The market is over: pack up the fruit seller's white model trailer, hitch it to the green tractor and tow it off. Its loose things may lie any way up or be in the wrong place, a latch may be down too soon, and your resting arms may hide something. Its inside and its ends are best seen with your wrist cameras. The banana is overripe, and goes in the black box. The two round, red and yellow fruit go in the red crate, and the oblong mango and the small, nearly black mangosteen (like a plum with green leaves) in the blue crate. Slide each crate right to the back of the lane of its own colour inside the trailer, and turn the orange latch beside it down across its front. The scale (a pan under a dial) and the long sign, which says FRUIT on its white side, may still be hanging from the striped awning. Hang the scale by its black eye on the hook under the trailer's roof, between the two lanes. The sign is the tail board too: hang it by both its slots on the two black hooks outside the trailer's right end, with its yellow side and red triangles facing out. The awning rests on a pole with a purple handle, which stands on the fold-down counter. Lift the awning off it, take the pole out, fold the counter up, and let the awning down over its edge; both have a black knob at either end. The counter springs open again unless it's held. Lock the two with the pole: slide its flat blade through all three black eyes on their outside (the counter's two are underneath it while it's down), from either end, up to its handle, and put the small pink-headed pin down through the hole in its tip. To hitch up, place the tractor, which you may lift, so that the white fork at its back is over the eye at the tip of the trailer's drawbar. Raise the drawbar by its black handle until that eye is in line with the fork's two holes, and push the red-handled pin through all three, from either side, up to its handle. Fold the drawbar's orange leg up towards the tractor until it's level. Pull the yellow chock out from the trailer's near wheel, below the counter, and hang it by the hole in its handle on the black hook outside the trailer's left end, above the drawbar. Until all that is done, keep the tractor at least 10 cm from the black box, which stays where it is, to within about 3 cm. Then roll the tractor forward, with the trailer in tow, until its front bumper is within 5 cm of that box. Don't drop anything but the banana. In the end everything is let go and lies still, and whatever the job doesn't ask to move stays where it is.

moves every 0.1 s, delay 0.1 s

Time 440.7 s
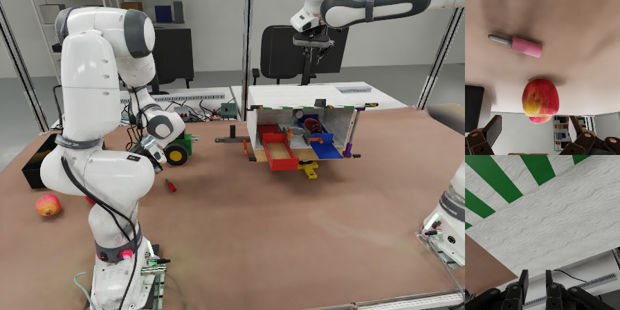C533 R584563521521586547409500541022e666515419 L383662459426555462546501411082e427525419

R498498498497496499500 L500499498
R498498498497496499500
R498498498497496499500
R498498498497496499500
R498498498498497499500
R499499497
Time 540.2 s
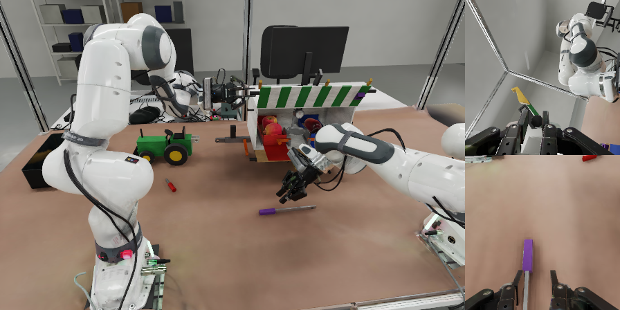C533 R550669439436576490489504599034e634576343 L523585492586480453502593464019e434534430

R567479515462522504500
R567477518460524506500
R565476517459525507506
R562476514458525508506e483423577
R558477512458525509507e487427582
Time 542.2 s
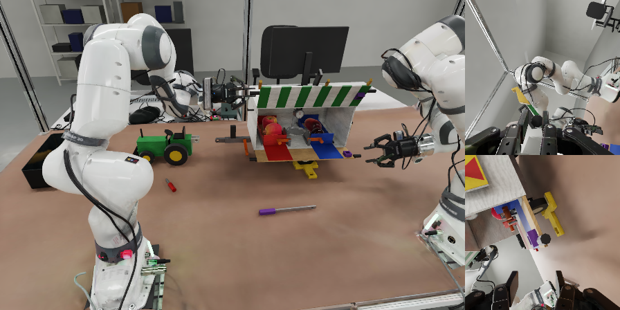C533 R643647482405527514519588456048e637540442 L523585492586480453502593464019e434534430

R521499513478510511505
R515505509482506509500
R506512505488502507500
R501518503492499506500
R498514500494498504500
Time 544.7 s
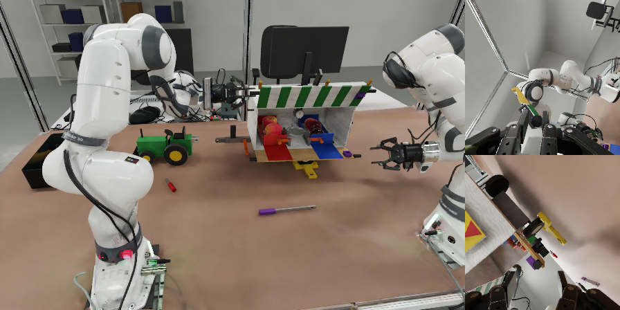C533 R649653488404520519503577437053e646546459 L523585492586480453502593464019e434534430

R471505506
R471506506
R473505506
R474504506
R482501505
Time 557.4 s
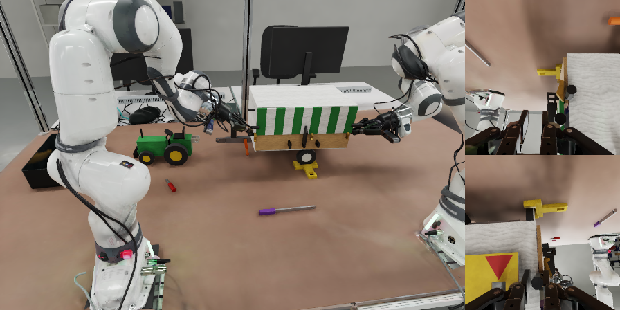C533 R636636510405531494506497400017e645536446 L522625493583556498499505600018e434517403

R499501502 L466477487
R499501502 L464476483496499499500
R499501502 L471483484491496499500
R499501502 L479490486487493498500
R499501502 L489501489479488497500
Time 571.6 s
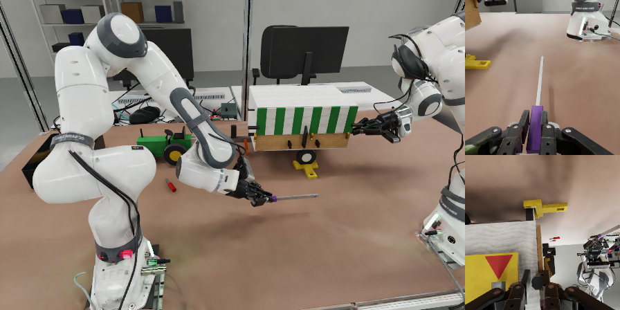C533 R636636510405531493506497400017e645536446 L538663432588546513516499401016e421536434

R499501502
R499501502
R499501502
R499501502 L495495507506502500490
R499501502 L490490515511503500490
R499501502 L480482526520504499490
R499501502 L473476533528506499490e479478473
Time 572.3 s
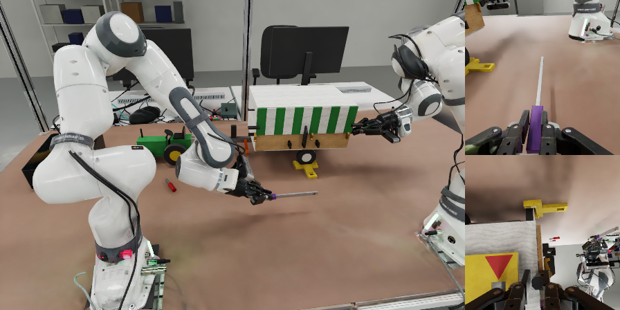C533 R636636510405531493506497400017e645536446 L537661436588544516515506401016e419534431

R499501502 L470476535530506500490e480479473
R499501502 L470480535529506500490
R499501502 L477484530525505500490
R499501502 L484488525522505500490
R499501502 L490490517518505500490
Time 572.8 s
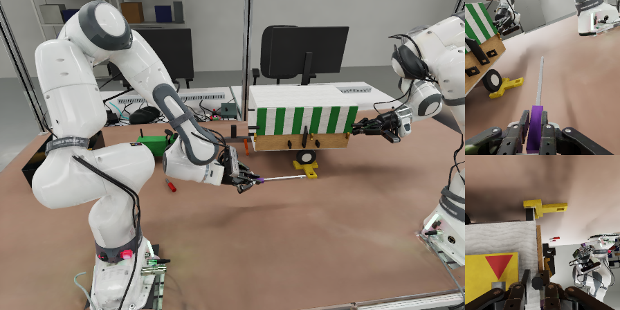C533 R636636510405531493506497400017e645536446 L526654450589537526512536408016e414528423

R499501502 L494492513515504501490
R499501502 L491493516515504501490
R499501502 L489493521517504501490
R499501502 L487494522517503501490
R499501502 L487495521516502501490
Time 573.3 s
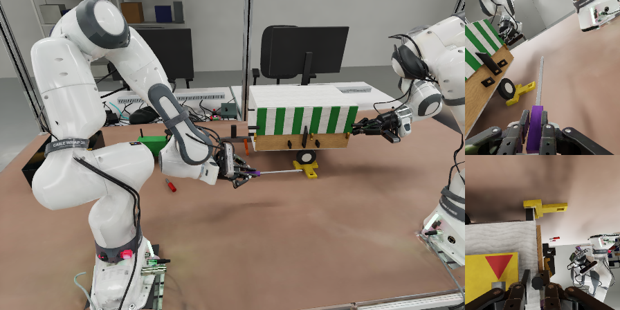C533 R636636510405531493506497400017e645536446 L523651456590532529509552415016e414526420

R499501502 L487496521517502501490
R499501502 L487495521518502501490
R499501502 L484494527521502501490
R499501502 L481493531524502501490
R499501502 L475493540530501503490
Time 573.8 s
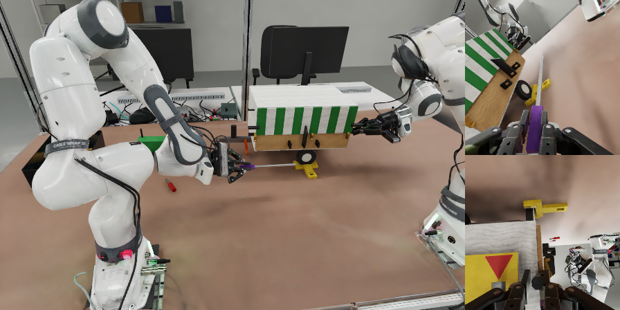C533 R636636510405531493506497400017e645536446 L519649464590526534508568428016e413525420

R499501502 L472492548535500504490
R499501502 L471492553539499505490
R499501502 L472493555540498505490
R499501502 L477498549538497506490
R499501502 L482505543536497506490
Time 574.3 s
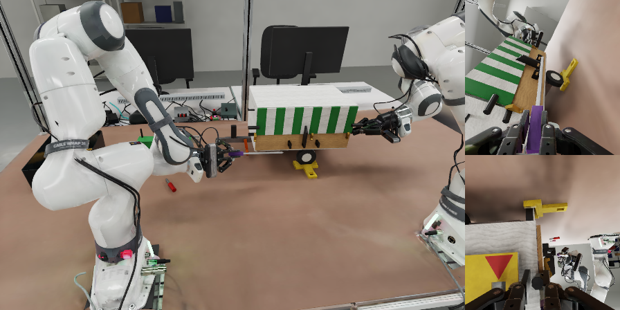C533 R636636510405531493506497400017e645536446 L507643483588511545506594467016e409528422

R499501502 L489511533530497505490
R499501502 L494514526525497504490
R499501502 L505516522517498503490
R499501502 L514516520512499503490
R499501502 L522516519507500502490
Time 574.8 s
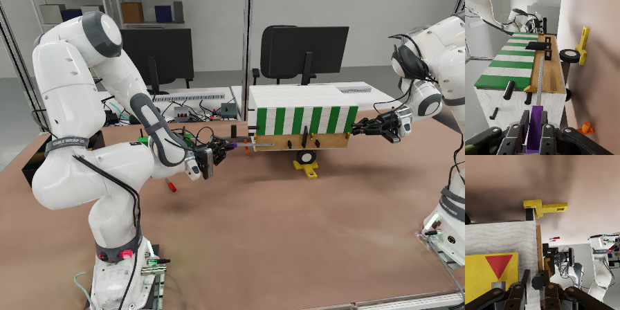C533 R636636510405531493506497400017e645536446 L504642492586500551503600496016e405533428

R499501502 L525515519505500502490
R499501502 L518517516503499502490
R499501502 L510520512501498503490
R499501502 L503522509500498503490
R499501502 L499522508500498503490
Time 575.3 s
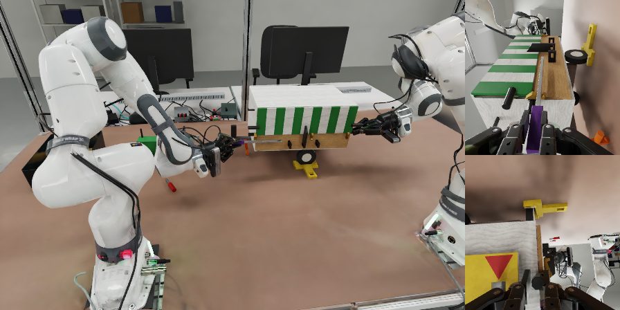C533 R636636510405531493506497400017e645536446 L511640495587497549504600500016e406536431

R499501502 L499522507500497504490
R499501502 L499521507500498503490
R499501502 L500521506500498503490
R499501502 L500521506500498503490
R499501502 L500521506500498503490
R499501502 L500520506500498503490
R499501502 L500520506500498503490
R499501502 L500518506500498503490
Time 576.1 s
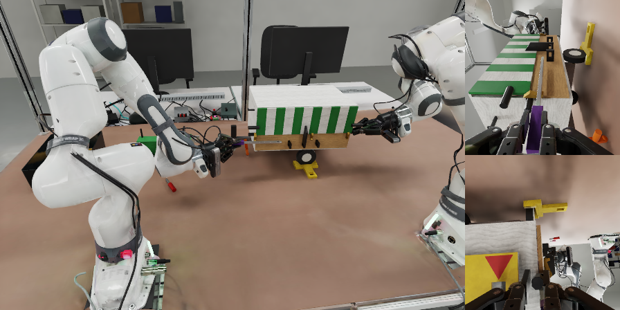C533 R636636510405531493506497400017e645536446 L511641496587498549503600499016e406537432

R499501502 L501517504500498502490
R499501502 L501515504
R499501502 L501515503
R499501502 L501514503
R499501502 L501514503
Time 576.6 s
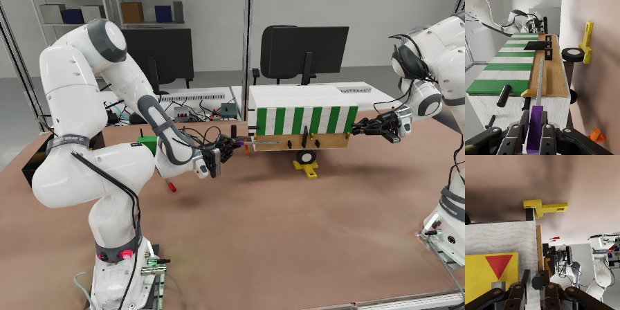C533 R636636510405531493506497400017e645536446 L511642496587498549503600499016e405538433

R499501502 L501514503
R499501502 L501514503
R499501502 L501514503
R499501502 L501513503
R499501502 L501509503
R499501502 L500505502
R499501502 L500502502
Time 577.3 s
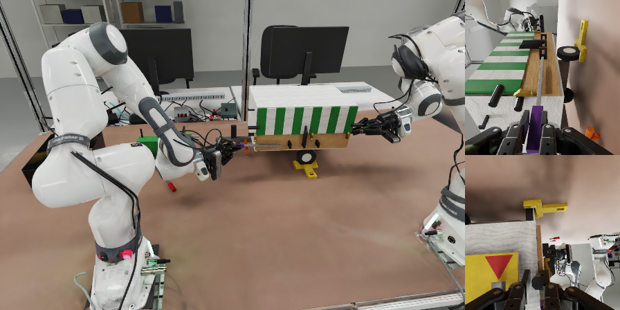C533 R636636510405531493506497400017e645536446 L511645496586499551502600499016e405540435

R499501502
R499501502
R499501502
R499501502
R499501502
R499501502 L504499499
R499501502 L509500498
R499501502 L513500498499500499490
R499501502 L515500497
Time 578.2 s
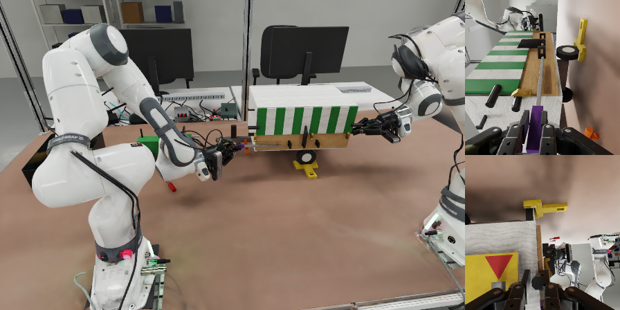C533 R636636510405531493506497400017e645536446 L512646496586499551501600499016e405541436

R499501502 L512500498
R499501502 L507500500
R499501502 L503499501
R499501502
R499501502
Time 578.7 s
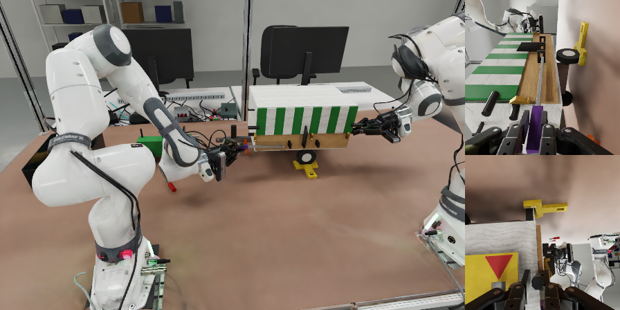C533 R636636510405531493506497400017e645536446 L515646496586499550502600499016e406542437

R499501502
R499501502
R499501502
R499501502
R499501502
R499501502
R499501502
R499501502
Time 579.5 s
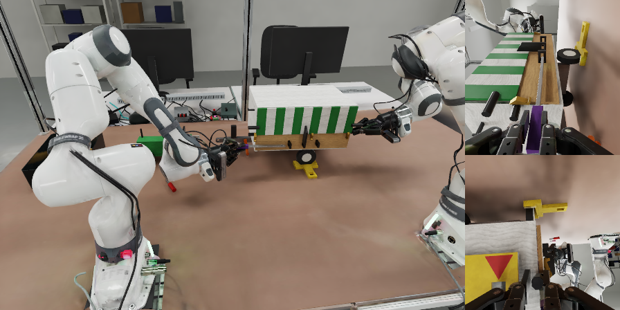C533 R636636510405531493506497400017e645536446 L516646496586499551502600499016e406542437

R499501502
R499501502
R499501502
R499501502
R499501502
R499501502
R499501502
R499501502
R499501502
R499501502 L503500499
R499501502 L506500499
R499501502 L509500499
R499501502 L511501500
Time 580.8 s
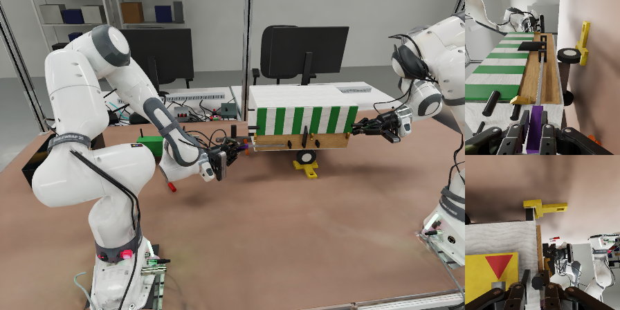C533 R636636510405531493506497400017e645536446 L516645496586498551503600499016e406543437

R499501502 L509502501
R499501502 L507502502
R499501502 L505502503
R499501502 L504501504
R499501502 L503501503
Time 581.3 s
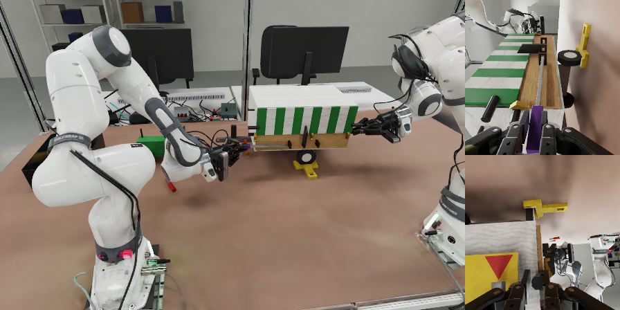C533 R636636510405531493506497400017e645536446 L518646496586498551503600499016e406543437

R499501502 L502501502
R499501502
R499501502
R499501502
R499501502
R499501502
R499501502
R499501502
R499501502
R499501502
R499501502
R499501502
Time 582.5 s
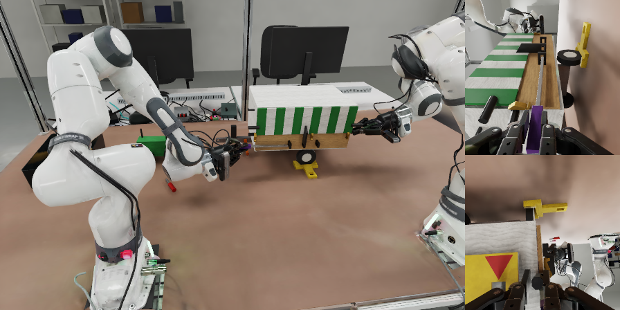C533 R636636510405531493506497400017e645536446 L519646496586499551502600498016e407543438

R499501502
R499501502
R499501502
R499501502
R499501502
R499501502
R499501502 L501500500
R499501502 L503500500
R499501502 L505500500
R499501502 L506500500
R499501502 L507500501
R499501502 L506501501
R499501502 L504501501
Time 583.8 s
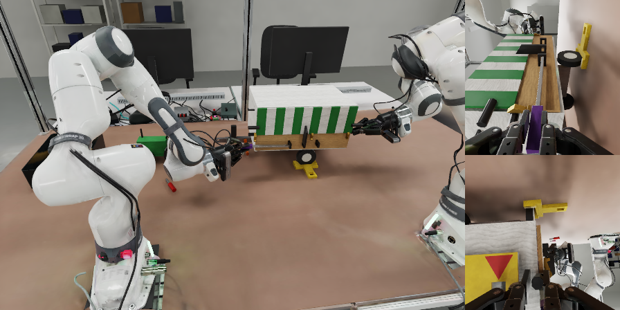C533 R636636510405531493506497400017e645536446 L520646496586499551503600498016e408543438

R499501502 L503501501
R499501502
R499501502
R499501502
R499501502
R499501502
R499501502
R499501502
R499501502
R499501502
R499501502
R499501502
R499501502 L507501499
R499501502 L514501500
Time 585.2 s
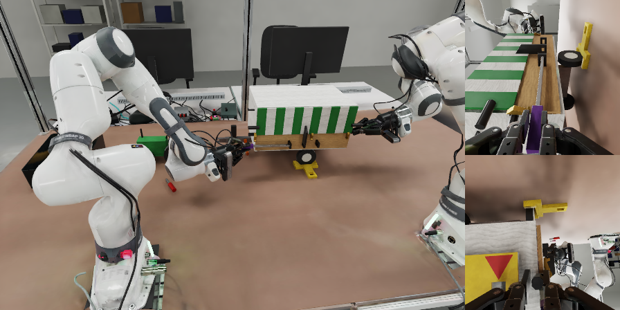C533 R636636510405531493506497400017e645536446 L521646496586498551503600499016e409544439

R499501502 L520501500
R499501502 L524501500
R499501502 L525501501
R499501502 L524500502
R499501502 L519500502
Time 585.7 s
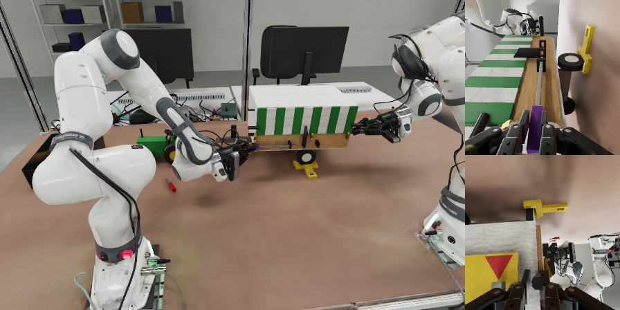C533 R636636510405531493506497400017e645536446 L529646496586499551502600499016e411546441

R499501502 L514500501
R499501502 L510499501
R499501502 L508499501
R499501502 L508499501
R499501502 L508499501
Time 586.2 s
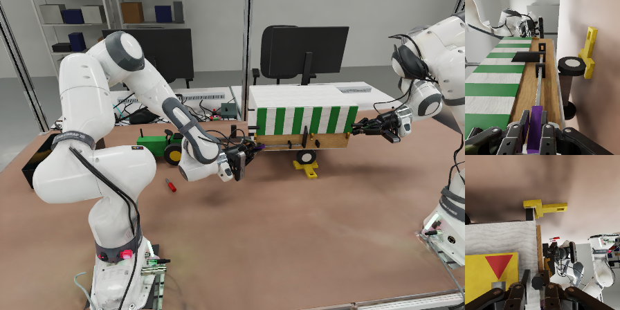C533 R636636510405531493506497400017e645536446 L534646497586499551502600499016e414548443

R499501502 L508499501
R499501502 L508499501
R499501502 L506499501
R499501502 L504499501
R499501502 L502499501
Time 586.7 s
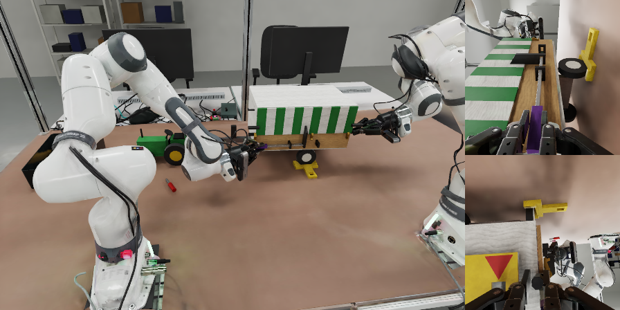C533 R636636510405531493506497400017e645536446 L537646497586499551502600499016e415549443

R499501502
R499501502
R499501502
R499501502
R499501502
R499501502
R499501502
R499501502
R499501502
R499501502
R499501502 L506499500
R499501502 L513499501
R499501502 L520499501
R499501502 L524500502
R499501502 L526500502
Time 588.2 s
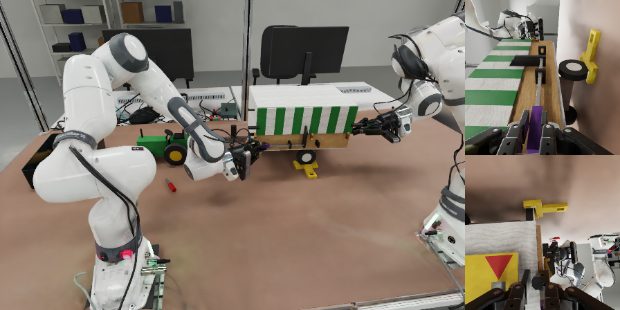C533 R636636510405531493506497400017e645536446 L541646497586499551502600498016e417550444

R499501502 L525500502
R499501502 L521500502
R499501502 L517500501
R499501502 L514500501
R499501502 L512500501
